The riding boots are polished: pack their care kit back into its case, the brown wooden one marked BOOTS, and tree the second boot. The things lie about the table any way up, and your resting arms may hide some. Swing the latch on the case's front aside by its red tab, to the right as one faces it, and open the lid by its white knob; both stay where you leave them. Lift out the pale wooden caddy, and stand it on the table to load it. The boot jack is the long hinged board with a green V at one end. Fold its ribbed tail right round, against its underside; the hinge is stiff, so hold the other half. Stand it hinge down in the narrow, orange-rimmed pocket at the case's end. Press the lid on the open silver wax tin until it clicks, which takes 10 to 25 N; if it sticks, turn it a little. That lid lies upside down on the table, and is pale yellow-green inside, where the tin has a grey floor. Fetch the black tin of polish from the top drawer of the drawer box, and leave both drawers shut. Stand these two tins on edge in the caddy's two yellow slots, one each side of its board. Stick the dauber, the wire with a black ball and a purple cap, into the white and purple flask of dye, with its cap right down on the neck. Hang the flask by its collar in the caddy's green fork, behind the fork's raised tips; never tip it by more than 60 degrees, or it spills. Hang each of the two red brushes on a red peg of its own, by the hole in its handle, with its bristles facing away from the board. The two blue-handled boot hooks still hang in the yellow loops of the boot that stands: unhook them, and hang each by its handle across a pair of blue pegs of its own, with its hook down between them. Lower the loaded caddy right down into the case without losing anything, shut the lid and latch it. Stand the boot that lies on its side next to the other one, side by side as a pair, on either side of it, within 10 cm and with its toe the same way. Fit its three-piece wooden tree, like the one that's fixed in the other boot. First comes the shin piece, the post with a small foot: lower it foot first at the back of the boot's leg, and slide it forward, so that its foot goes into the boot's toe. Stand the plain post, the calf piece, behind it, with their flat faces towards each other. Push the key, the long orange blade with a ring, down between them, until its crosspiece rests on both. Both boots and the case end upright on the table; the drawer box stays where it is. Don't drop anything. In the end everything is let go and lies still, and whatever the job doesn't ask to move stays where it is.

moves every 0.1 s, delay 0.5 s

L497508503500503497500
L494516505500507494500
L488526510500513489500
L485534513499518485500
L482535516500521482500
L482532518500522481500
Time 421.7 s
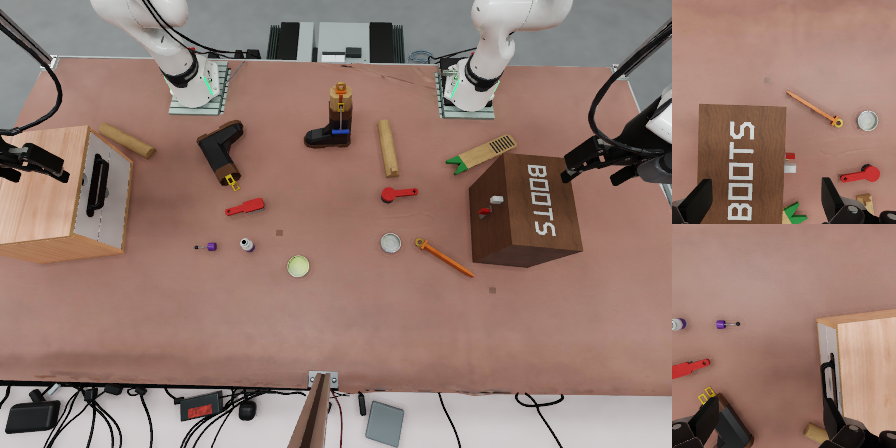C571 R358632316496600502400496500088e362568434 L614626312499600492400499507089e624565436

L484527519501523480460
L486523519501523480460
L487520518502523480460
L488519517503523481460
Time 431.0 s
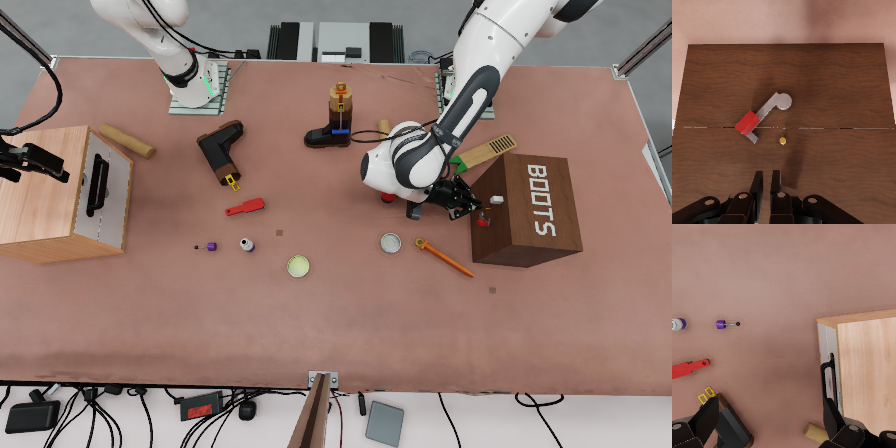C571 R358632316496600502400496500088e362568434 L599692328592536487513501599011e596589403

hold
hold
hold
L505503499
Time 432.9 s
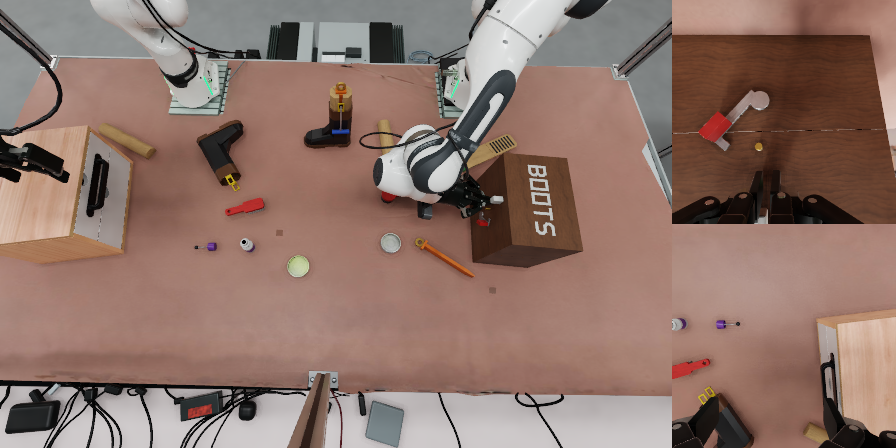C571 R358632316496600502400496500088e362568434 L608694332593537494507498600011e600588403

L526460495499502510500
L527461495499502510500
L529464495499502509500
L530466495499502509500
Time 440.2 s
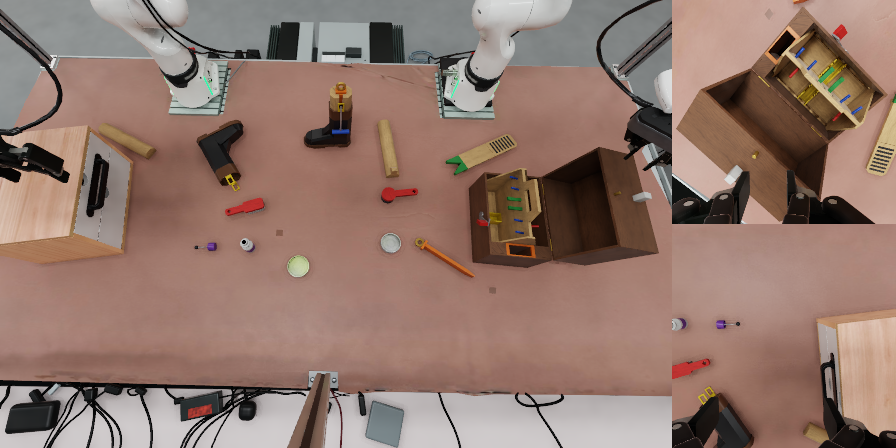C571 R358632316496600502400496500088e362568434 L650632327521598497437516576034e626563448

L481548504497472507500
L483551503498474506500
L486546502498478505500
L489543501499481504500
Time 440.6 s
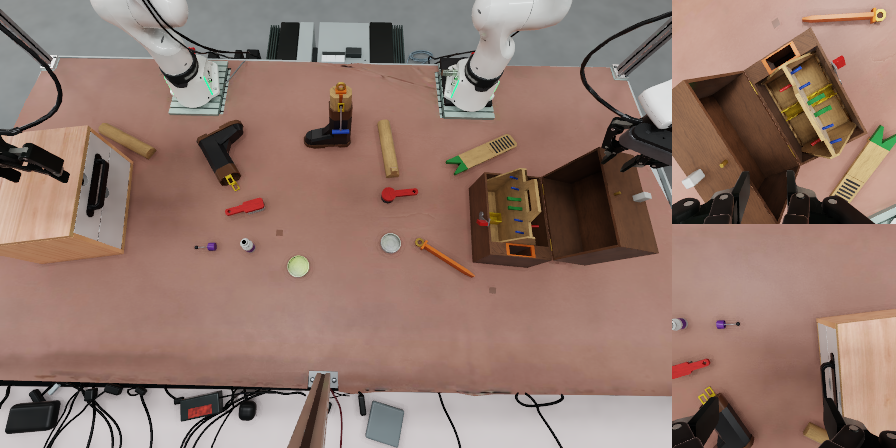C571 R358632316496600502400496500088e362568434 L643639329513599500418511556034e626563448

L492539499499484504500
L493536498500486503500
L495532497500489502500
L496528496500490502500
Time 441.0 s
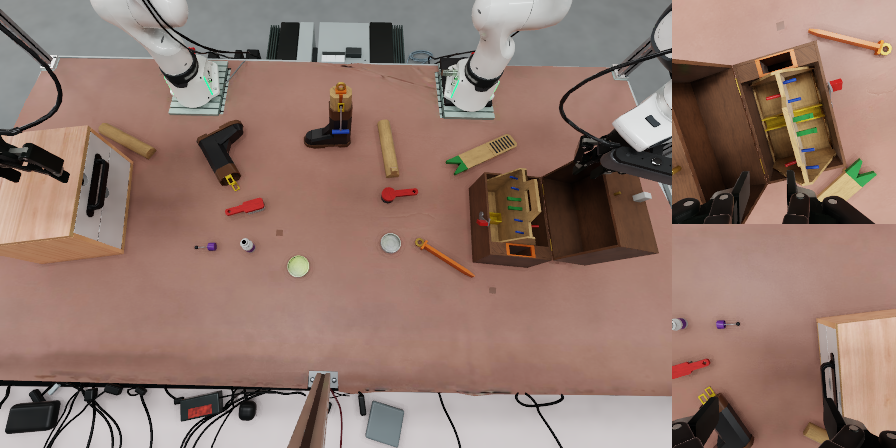C571 R358632316496600502400496500088e362568434 L638651330506600500406506534034e626563448

L497521495500492502500
L498518495500493501500
L499517495500494501500
L499517495499494501500
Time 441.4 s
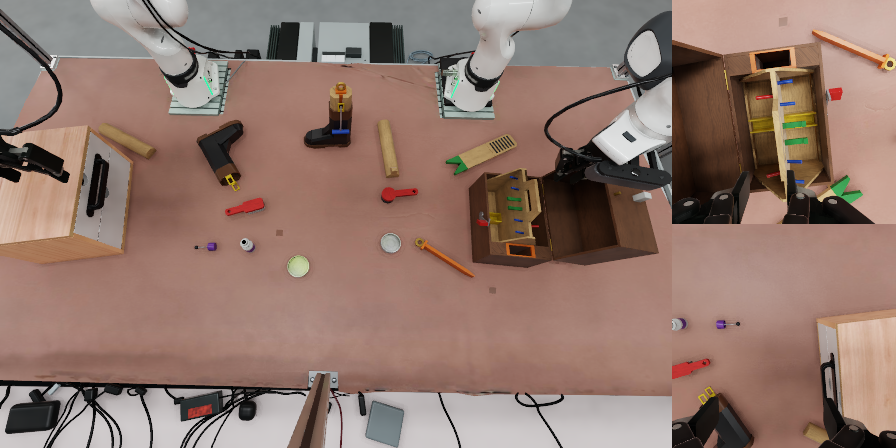C571 R358632316496600502400496500088e362568434 L635661332503600500402502521034e626563448

L498518495499494501500
L498518496500494501500
L498518496500494501500
L499515495500495501500
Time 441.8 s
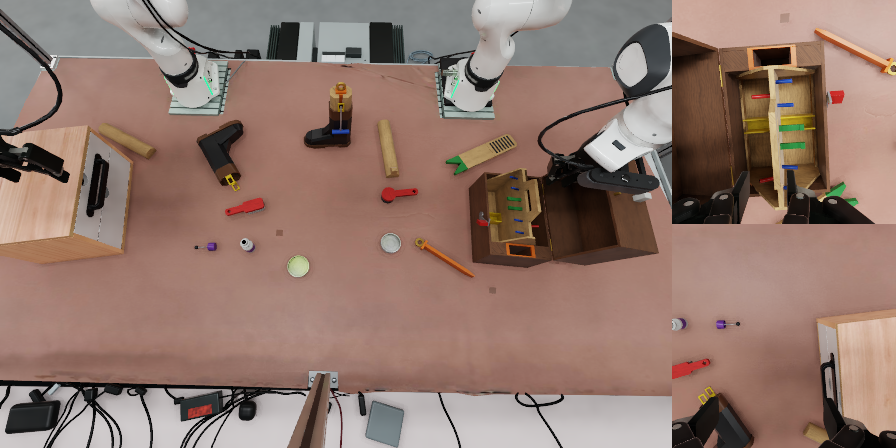C571 R358632316496600502400496500088e362568434 L634665332501600501401501517034e626564446

L499512495500496501500
L499509495500496500500
L500508495500496500500
L500508495500496500500
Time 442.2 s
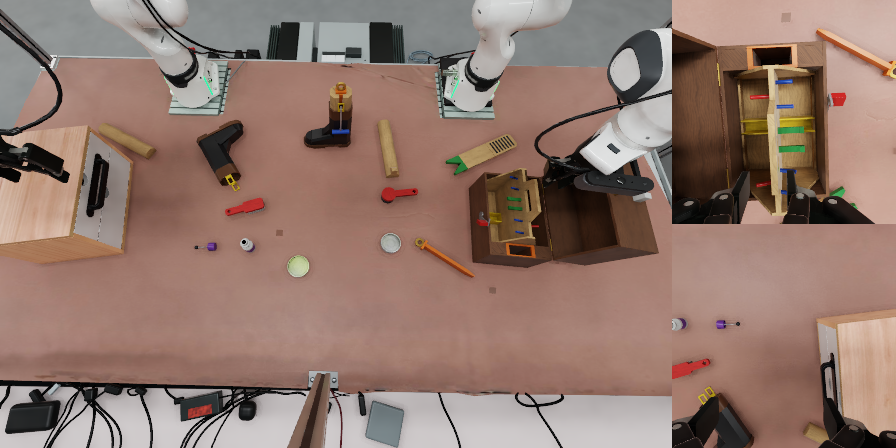C571 R358632316496600502400496500088e362568434 L634668332501600500401501515034e626564446

L500508495500496500500
L500507495500497500500
L500506497
L500503498
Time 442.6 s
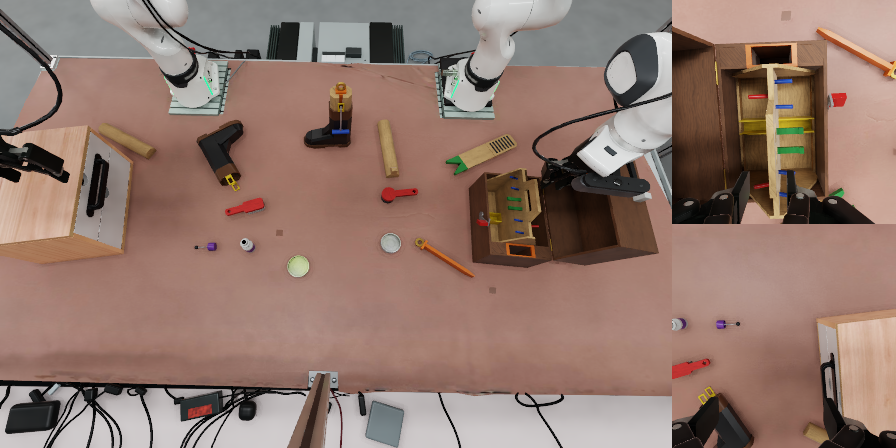C571 R358632316496600502400496500088e362568434 L633670332500600500401500514034e626564445

hold
L500498499
L500497499
L500497499
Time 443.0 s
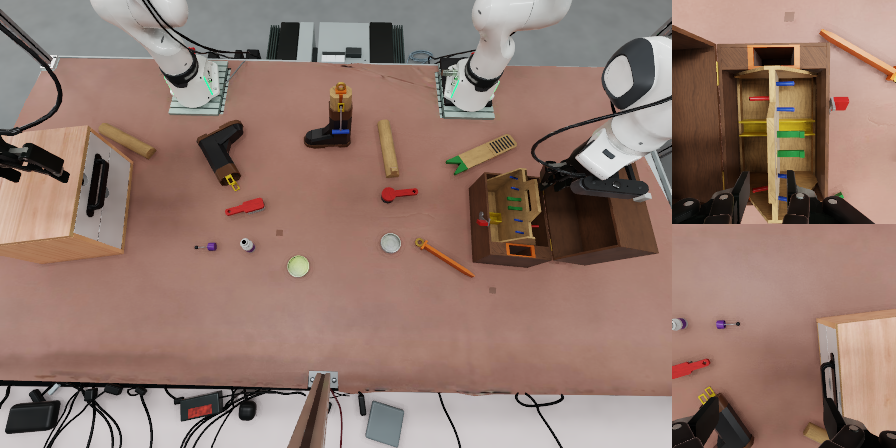C571 R358632316496600502400496500088e362568434 L633671331501600500401501511034e626564444

L500497500
L500498500
hold
hold
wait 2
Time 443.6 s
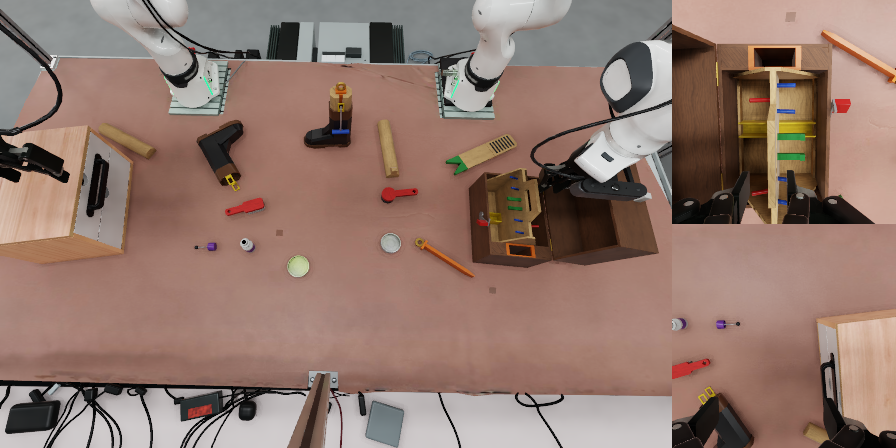C571 R358632316496600502400496500088e362568434 L633672331501600500401500511034e626564443

L500510502
L500519502
L500520502
L500525501
L500526500
L500526499
L500524500
L500520500
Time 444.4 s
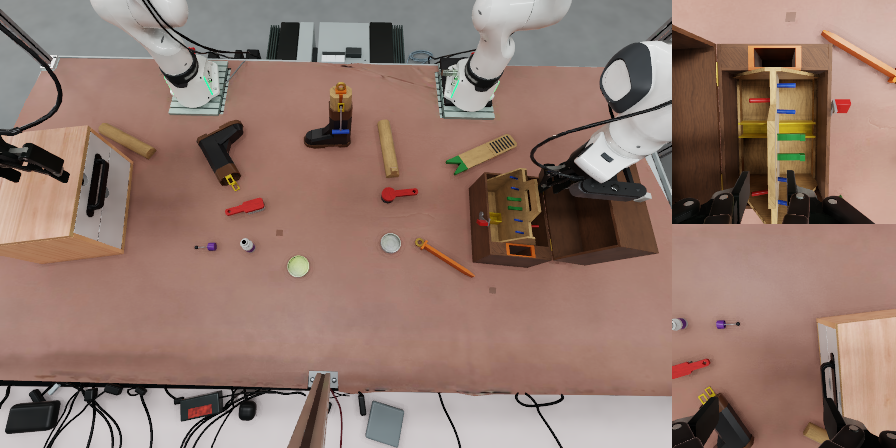C571 R358632316496600502400496500088e362568434 L633673331500600500401500511034e626564443

L500516500
L500515500
L500514500
L500515500
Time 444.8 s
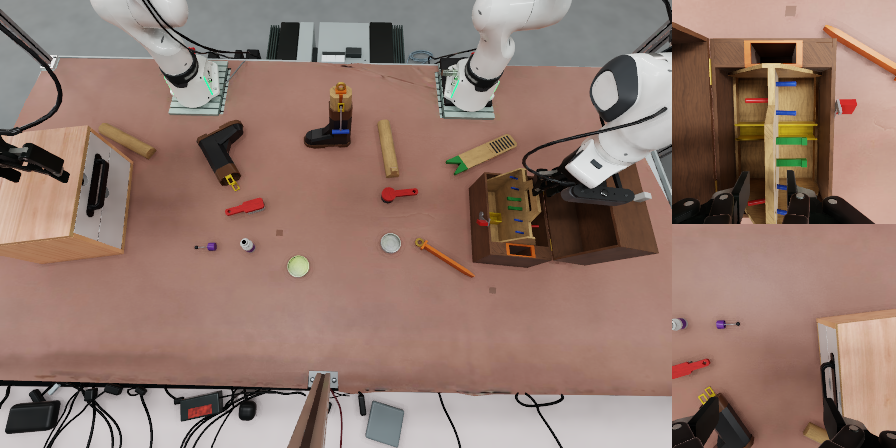C571 R358632316496600502400496500088e362568434 L633678331500600501401500511034e626564441

L500514501
L500512501
L500509501
L500507500
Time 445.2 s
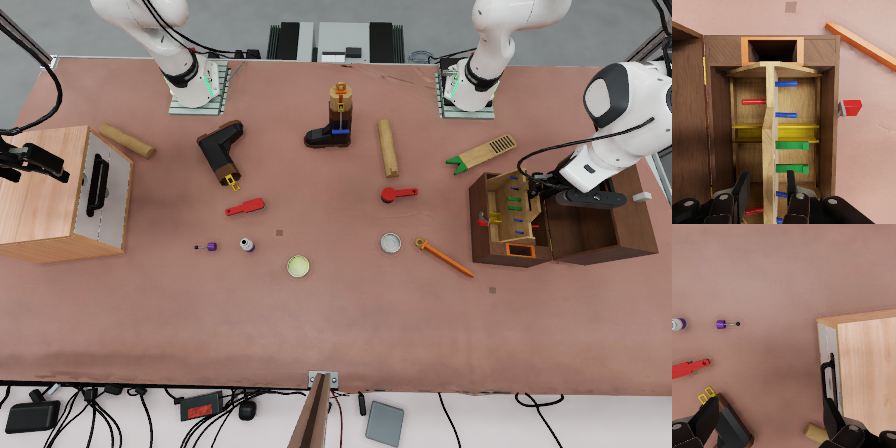C571 R358632316496600502400496500088e362568434 L633683331500600501401500511034e627565438

L500506500
L500505500
L500505501
L500504501
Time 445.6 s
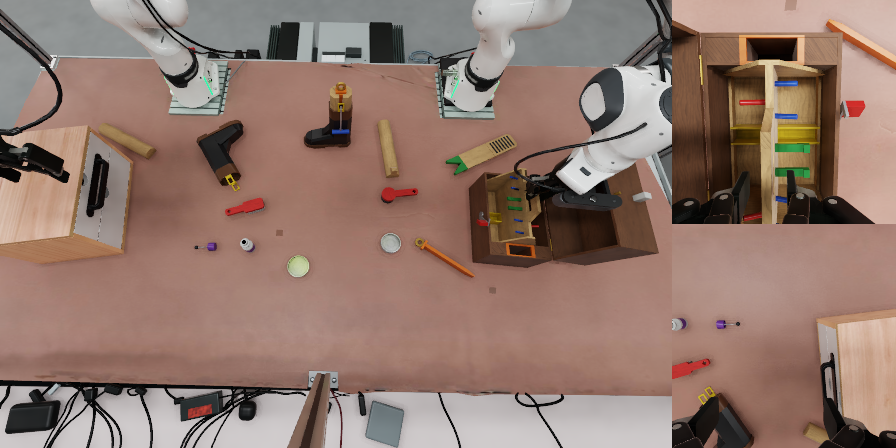C571 R358632316496600502400496500088e362568434 L633685331500600501401500511034e627565437

L500502501
hold
hold
hold
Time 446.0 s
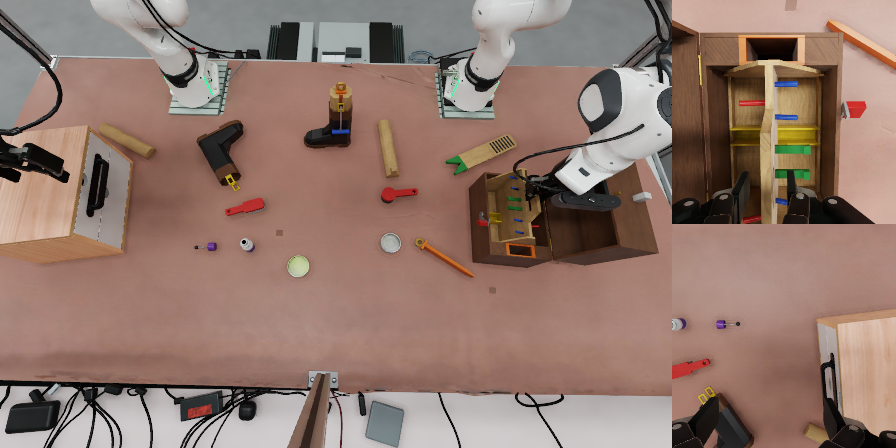C571 R358632316496600502400496500088e362568434 L633686331500600500401500511034e627565437

L500499500500500500466
L500499500500500500466
L500499500500500500468
L500499500500500500484
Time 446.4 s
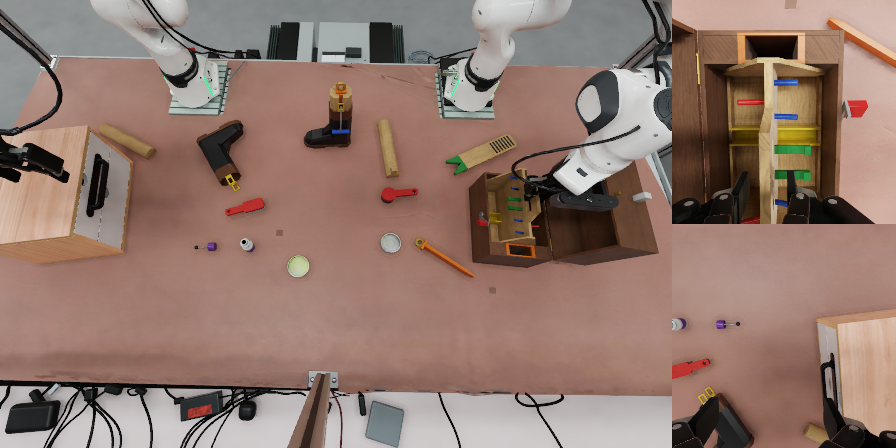C571 R358632316496600502400496500088e362568434 L633687331500600500401500511034e627565437

L500499500500500500491
L500499500500500500491
L500499500500500500491
hold
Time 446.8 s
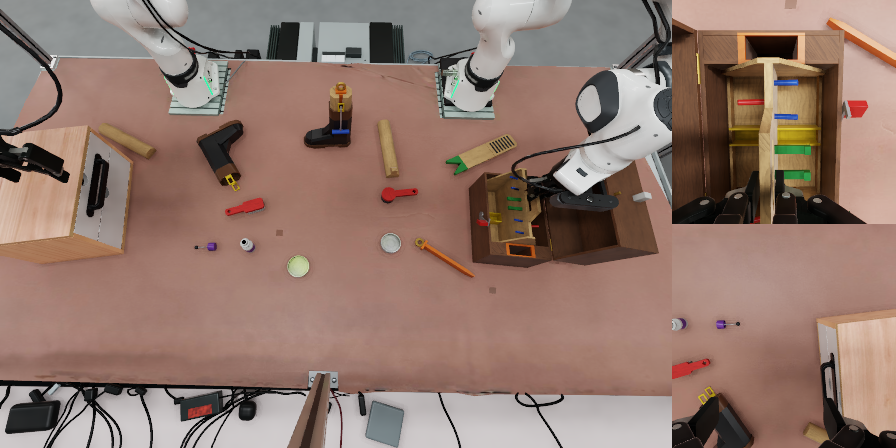C571 R358632316496600502400496500088e362568434 L633687331500600500401500511013e627565437

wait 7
L500489500
L500479500
L500469500
L500459500
L501452501
L501449502
L501449502
L500451502
L500452502
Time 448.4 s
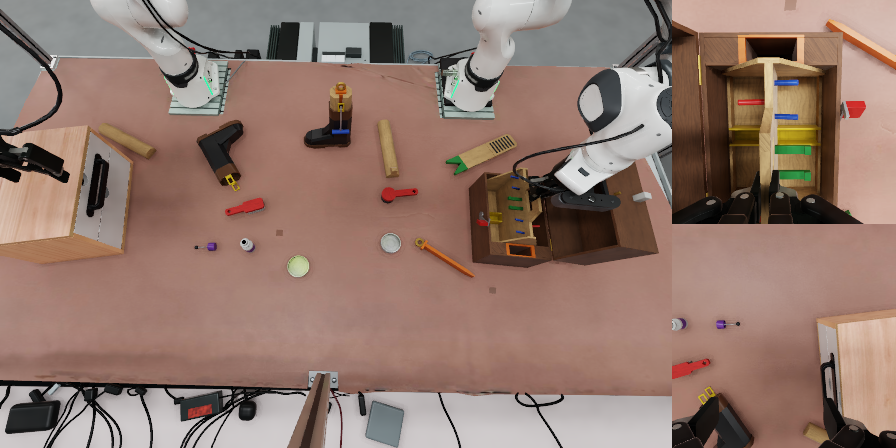C571 R358632316496600502400496500088e362568434 L633685330500600501401500511009e627565438

L500453502
L500454502
L500453502
L500453502
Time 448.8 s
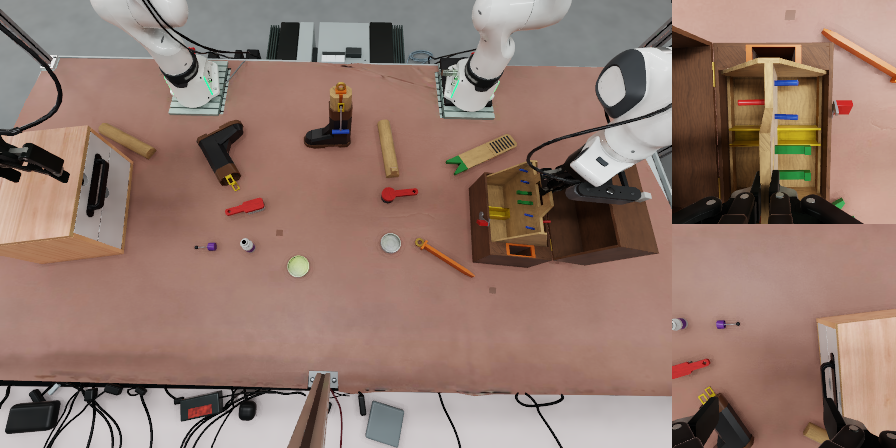C571 R358632316496600502400496500088e362568434 L633673330500600501401500511009e626564442

L500453502
L500453502
L500454503
L494456503
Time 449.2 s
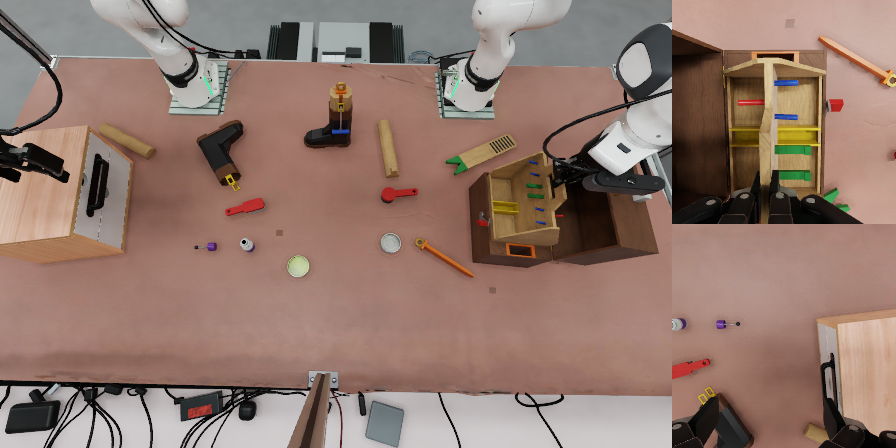C571 R358632316496600502400496500088e362568434 L633664330501600500401501511009e626564445

L487459504500499501491
L472469505500498501491
L460478506500496501491
L456485507500496501491
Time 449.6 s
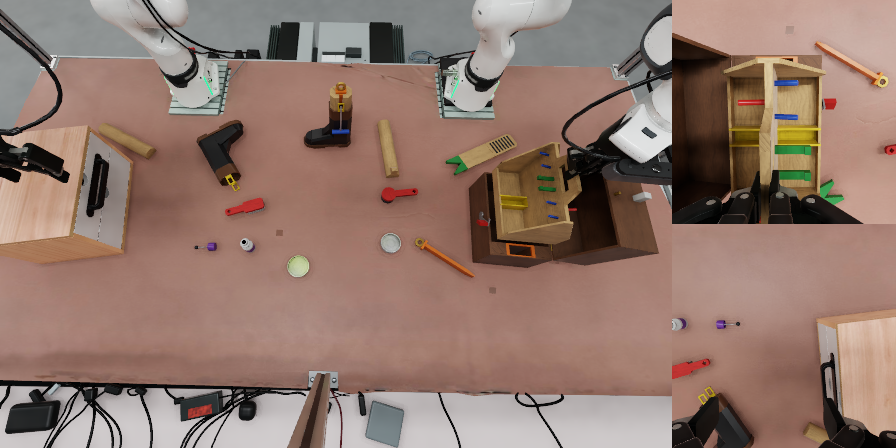C571 R358632316496600502400496500088e362568434 L633653330501600500401501511009e626563448

L452489508500496501491
L452490508500496501491
L452489509500496502491
L463489508500497502491
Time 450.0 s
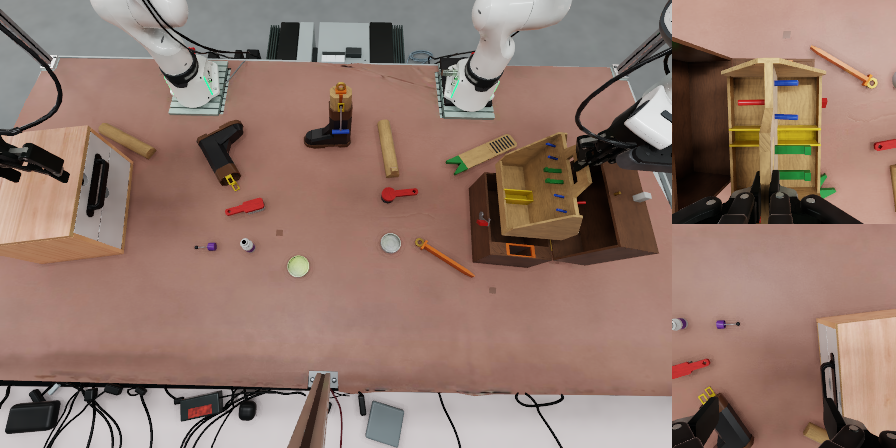C571 R358632316496600502400496500088e362568434 L630643330501600500400501509009e625563449

L463489508500497502491
L462489508500497502491
L456489508500497502491
L463489507500497502491
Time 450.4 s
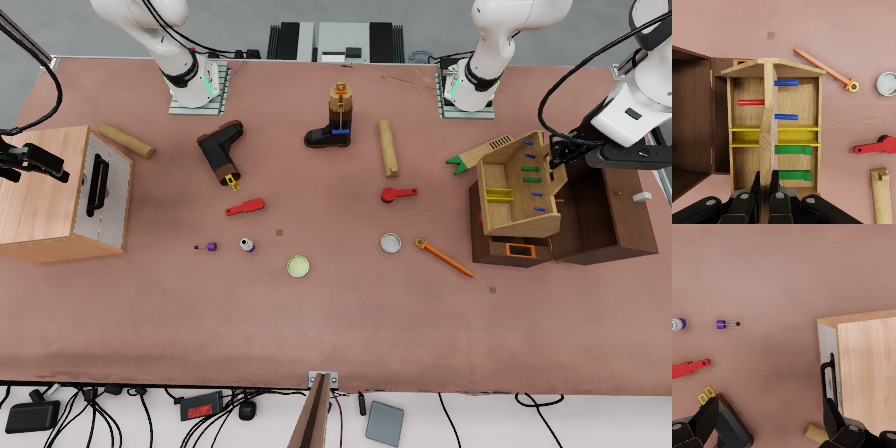C571 R358632316496600502400496500088e362568434 L617643331502600500400502506009e624563450

L461489506500497502491
L460490506500497502491
L455491505500497502491
L463492503500497502491
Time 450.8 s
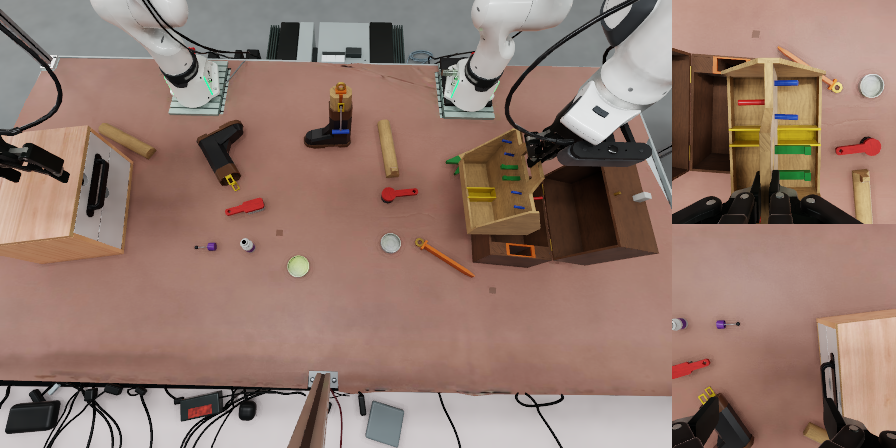C571 R358632316496600502400496500088e362568434 L604643333502600500400502503009e622563450

L461493502501497502491
L459495500501497502491
L453496499501497502491
L460496498501498502491
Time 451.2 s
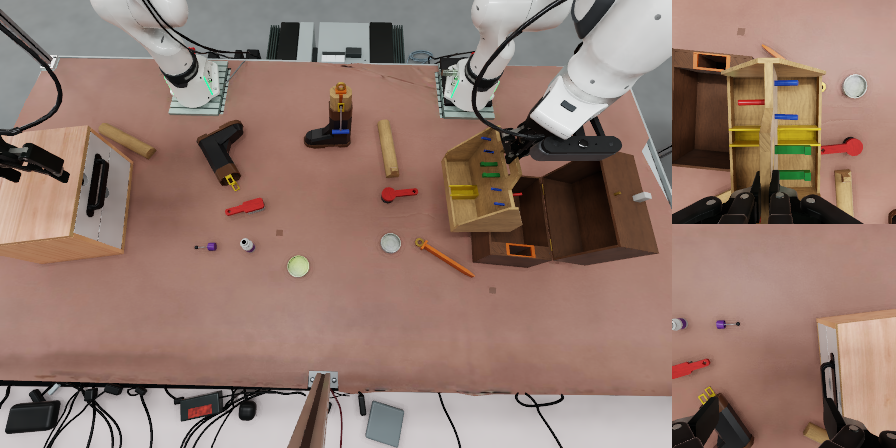C571 R358632316496600502400496500088e362568434 L592642335502600500400502500009e621563451

L458497498501497502491
L458497497501497502491
L454497497501497502491
L462496496501498502491
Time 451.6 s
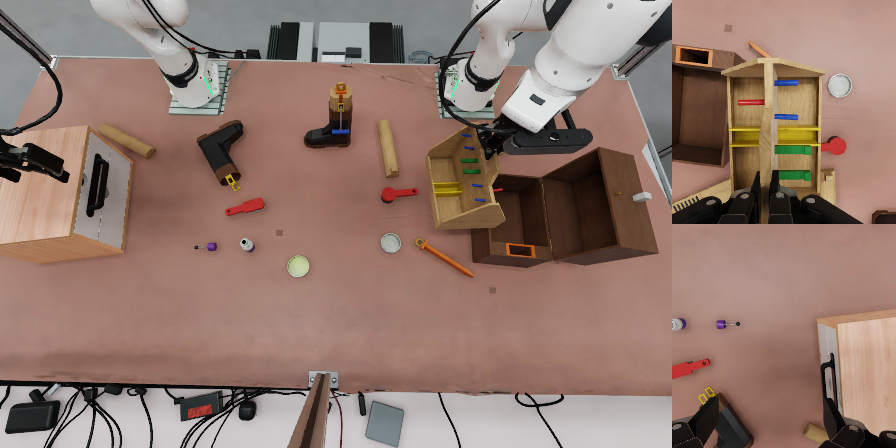C571 R358632316496600502400496500088e362568434 L582642337502600499400502498009e620563451

L460497496501498502491
L459498496501497501491
L454499496500497501491
L463498495
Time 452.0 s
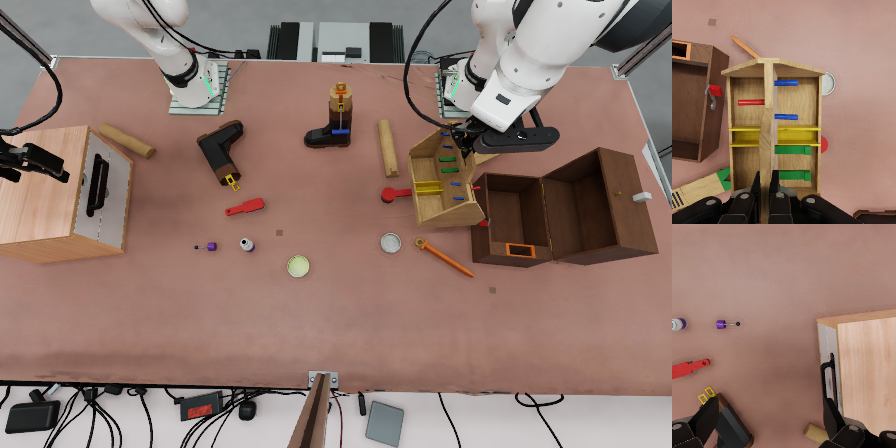C571 R358632316496600502400496500088e362568434 L569643339502600499400502494009e618564447

L462499494500498500491
L462500493499497499491
L458501492499497499491
L466500491
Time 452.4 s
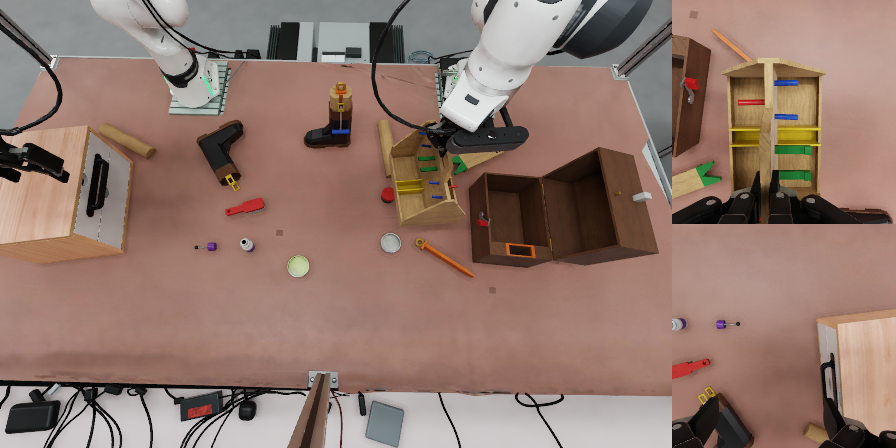C571 R358632316496600502400496500088e362568434 L558644340501600500400501492009e616564444

L464502491499498499491
L463503491
L458504491498497499491
L465502491
